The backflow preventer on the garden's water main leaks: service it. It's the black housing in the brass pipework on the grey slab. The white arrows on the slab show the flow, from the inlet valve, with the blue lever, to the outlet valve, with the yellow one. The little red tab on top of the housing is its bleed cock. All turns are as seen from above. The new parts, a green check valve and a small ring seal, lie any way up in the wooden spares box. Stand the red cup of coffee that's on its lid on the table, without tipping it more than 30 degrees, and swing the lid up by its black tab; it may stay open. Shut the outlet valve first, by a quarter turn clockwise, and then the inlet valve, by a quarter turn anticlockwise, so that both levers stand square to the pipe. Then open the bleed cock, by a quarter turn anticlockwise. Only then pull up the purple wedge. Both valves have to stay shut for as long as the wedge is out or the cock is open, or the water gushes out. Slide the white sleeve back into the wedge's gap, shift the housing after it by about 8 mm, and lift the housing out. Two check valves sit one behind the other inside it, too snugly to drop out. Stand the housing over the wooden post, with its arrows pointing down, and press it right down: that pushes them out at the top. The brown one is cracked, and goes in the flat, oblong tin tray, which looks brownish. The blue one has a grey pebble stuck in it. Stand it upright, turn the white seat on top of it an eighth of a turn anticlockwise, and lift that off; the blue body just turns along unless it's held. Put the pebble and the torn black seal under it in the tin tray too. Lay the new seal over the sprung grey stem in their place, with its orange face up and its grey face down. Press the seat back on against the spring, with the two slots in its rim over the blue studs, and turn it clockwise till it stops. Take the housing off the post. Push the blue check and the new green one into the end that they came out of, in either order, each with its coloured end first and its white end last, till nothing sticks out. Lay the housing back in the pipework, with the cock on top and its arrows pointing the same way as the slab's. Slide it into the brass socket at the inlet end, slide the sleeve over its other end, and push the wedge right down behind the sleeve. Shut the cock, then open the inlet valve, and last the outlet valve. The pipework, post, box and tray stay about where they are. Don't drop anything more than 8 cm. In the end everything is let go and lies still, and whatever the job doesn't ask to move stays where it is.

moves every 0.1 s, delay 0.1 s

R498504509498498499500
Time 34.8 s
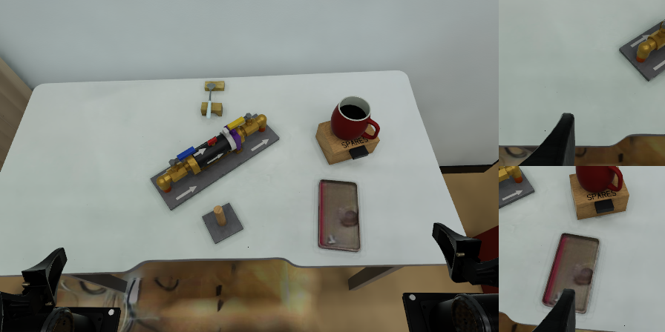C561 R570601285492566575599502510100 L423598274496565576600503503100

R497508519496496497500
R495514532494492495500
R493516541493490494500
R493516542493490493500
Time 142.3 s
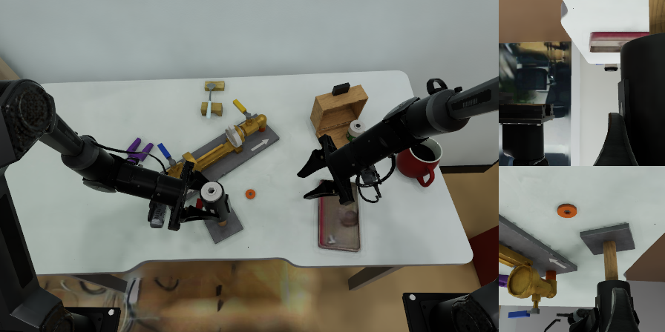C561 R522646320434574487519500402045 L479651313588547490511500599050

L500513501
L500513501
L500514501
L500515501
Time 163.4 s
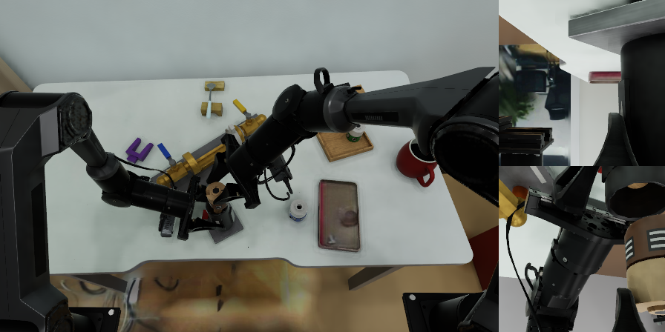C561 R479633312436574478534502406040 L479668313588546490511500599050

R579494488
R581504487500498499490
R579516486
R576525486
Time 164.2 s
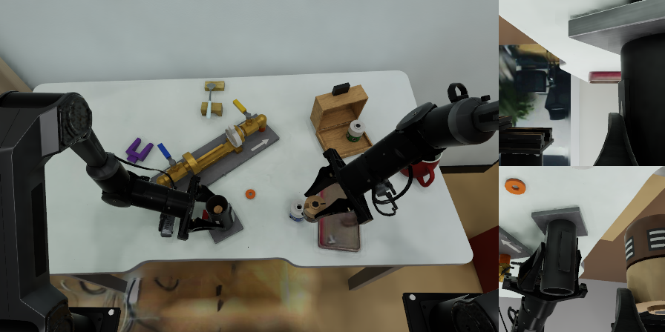C561 R527642306437574479532500405040 L479668313588546490511500599050

R553557487
R546559489
R530552491
R516543494
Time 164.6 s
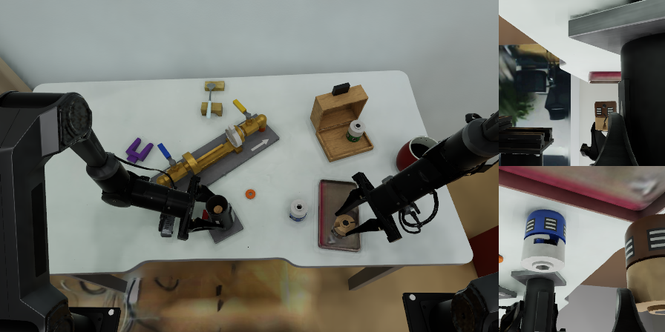C561 R544660303437574476534499406040 L479668313588546490511500599050

R506527499
R502516501
R501507501
R501503500
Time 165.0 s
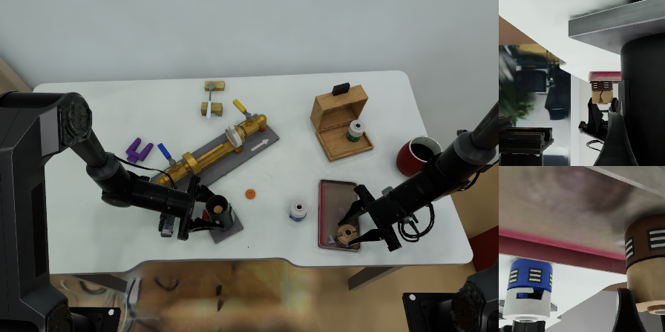C561 R546670302438574476536500407040 L479668313588546490511500599050

hold
hold
hold
hold
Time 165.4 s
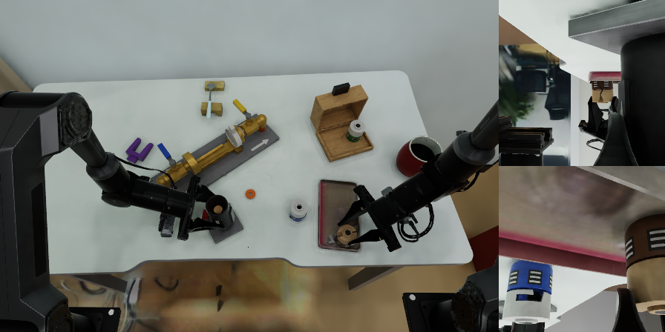C561 R546670302437574476536500407040 L479668313588546490511500599050

hold
hold
hold
hold
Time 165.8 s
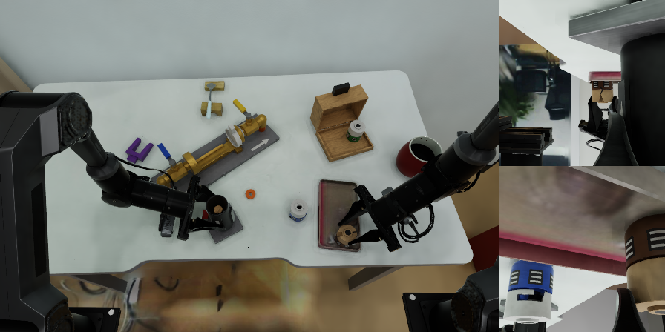C561 R546670302437574476535500406040 L479668313588546490511500599050

R500500500500500499519 L500500500500500500517
R500500500500500499519 L500500500500500500517
R501496501500499499517 L498498500500500500514
R502492501 L495495500
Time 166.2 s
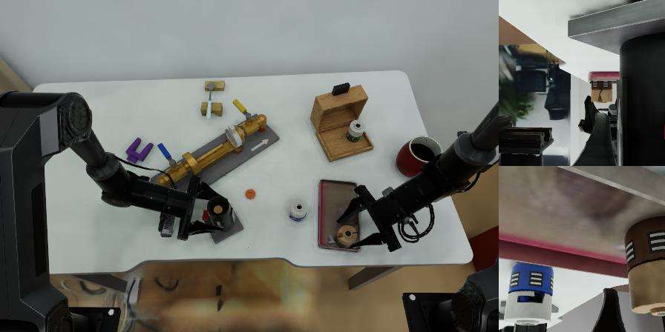C561 R546670302437574477535500406056 L479668313588546490511500599064

R505477503 L485486502
R508463505 L476476503
R493463513501501499500 L470466502501501500500
R477470520501503497500 L469459501503501501500
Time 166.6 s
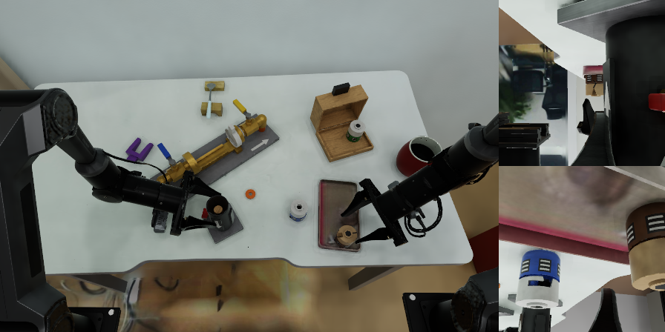C561 R548664304438575478534500406057 L475663314589545490511500599065

R456483530502506494500 L474453511512501504500
R441490538502509492500 L484447511518503506500
R446495536502509493500 L493466499520512514500
R457496530502508494500 L495486490520518523500
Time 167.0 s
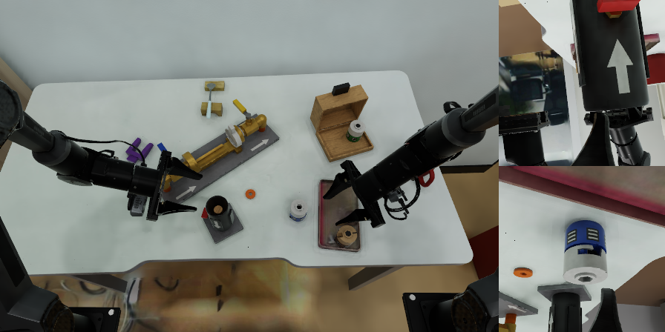C561 R536660313443580482529499404057 L467647319587550497512485598065

R476496517502505496500 L492509485520523530500
R488498508501503498500 L489521485521525534500
R495498502 L485524494523525534500
R497497501 L483523502525525534500
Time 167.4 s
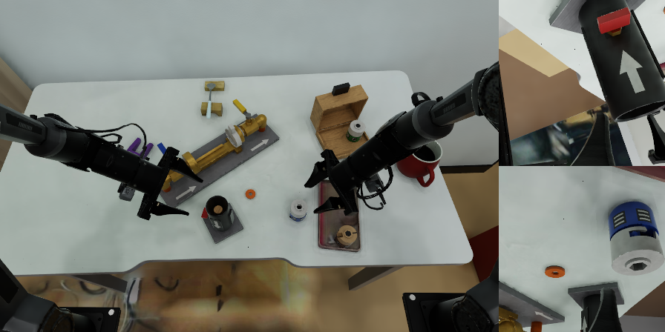C561 R528660319446583486523499403057 L465648315566574492542472586065

R497497501 L485517513528524531500
R497497500 L488512520531524529500
R497497500 L495504528534525526500
R497497501 L501499533536525523500
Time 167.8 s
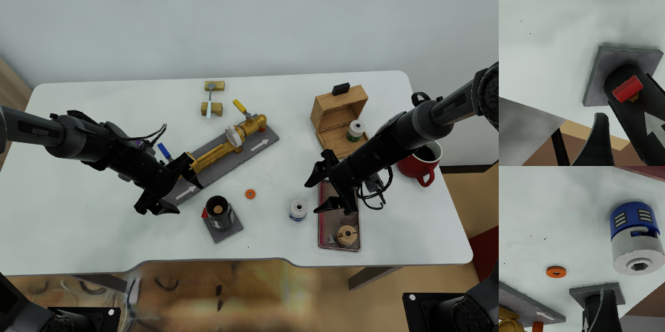C561 R528660319446583487523499403057 L462653319538593503573469561065

R497497501 L511492536538526520500
R497497501 L519487537539527517500
R497497501 L528483535539528515500
R497497500 L533480531539529514500
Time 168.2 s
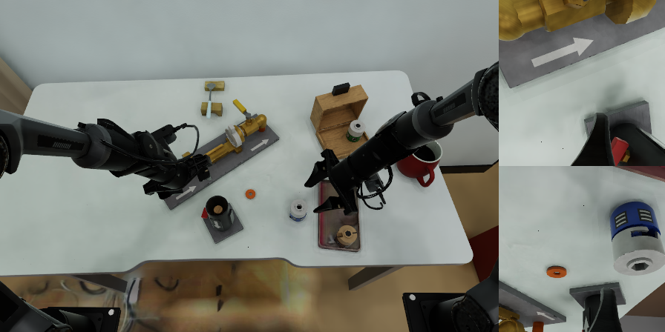C561 R528660319446583487523499403057 L466652328523593530592470524065

R498498500 L542478524539530513500
R498498500 L547479518538530511500
R499498501 L558480506537531507500
R499498500 L566480497536534504500
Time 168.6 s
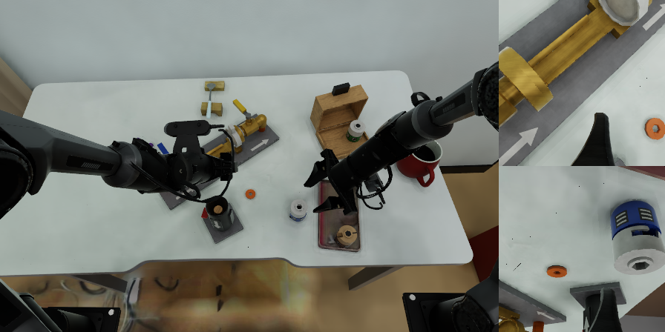C561 R528660319446583487523499403057 L479646335526578557596480482065

R499498500 L573482483533535499500
R499498500 L575484474529535496500
R499498500 L572491462524534493500
R499498500 L569497454520533492500
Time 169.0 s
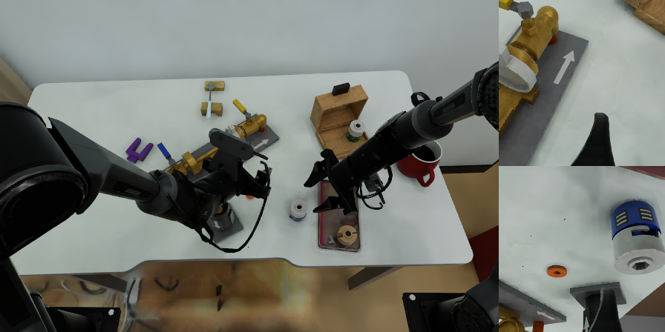C561 R528660319446583487523499403057 L501643330549558565582494443065

R499498500 L555514453513528494500
R499498500 L542528455507524497500
L522546468501515502500
L508557480497508505500
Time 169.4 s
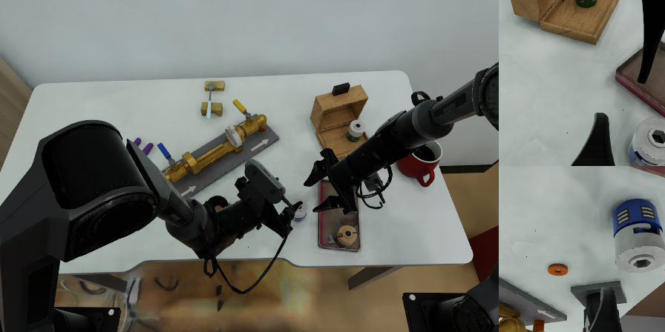C561 R528660320446583487523500403057 L516652316567551553562501421065

L502549489496504505500
L501538494497502503500
L505517498
L506503500
